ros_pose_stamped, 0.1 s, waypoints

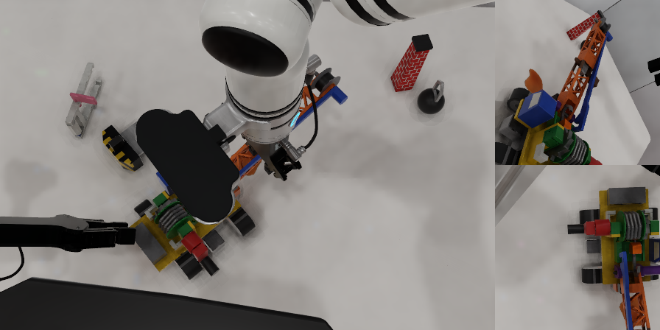R 332 -64 206, 13 -3 -99, 81 58 9, 21. L 261 107 160, 7 -88 -48, -44 -46 77, 24. Camera 97 -34 756, 38 -2 -93, -4 -100 0
right_pose: {position: {x: 0.3316, y: -0.0644, z: 0.2065}, orientation: {x: 0.457, y: 0.887, z: 0.015, w: 0.067}}
right_gripper: {position: 0.0209}
left_pose: {position: {x: 0.2605, y: 0.1068, z: 0.1604}, orientation: {x: 0.841, y: -0.177, z: 0.146, w: 0.490}}
left_gripper: {position: 0.0242}

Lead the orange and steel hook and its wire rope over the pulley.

right_pose: {position: {x: 0.3192, y: 0.0179, z: 0.1385}, orientation: {x: 0.405, y: 0.913, z: -0.019, w: 0.049}}
right_gripper: {position: 0.0206}
left_pose: {position: {x: 0.2600, y: 0.1076, z: 0.1594}, orientation: {x: 0.844, y: -0.177, z: 0.143, w: 0.486}}
left_gripper: {position: 0.0233}
